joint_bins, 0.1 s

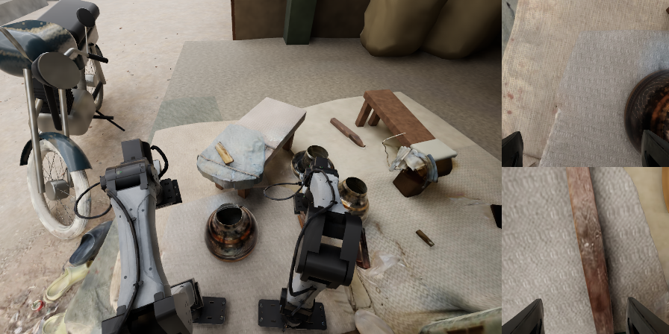R joints -12 92 67 -57 -1 -13, 304 -212 100, 14 -1 -99, 1 -100 1, 56. L joints 23 68 83 -80 -2 -1, 220 247 266, 37 20 -91, 40 -91 -3, 79. Camera -120 -28 802, 67 3 -74, 5 -100 1

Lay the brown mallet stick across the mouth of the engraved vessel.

125 129 126 132 127 120 145 128 128 128 128 128 128 207
